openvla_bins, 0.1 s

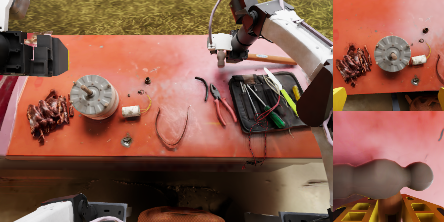R 229 -204 722, -5 12 99, 7 -99 12, 19. L -246 -94 369, 6 -8 100, 100 3 -6, 94. Camera 613, -2 -42 -91

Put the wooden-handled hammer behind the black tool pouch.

128 126 128 128 128 128 146 128 128 128 128 128 128 255
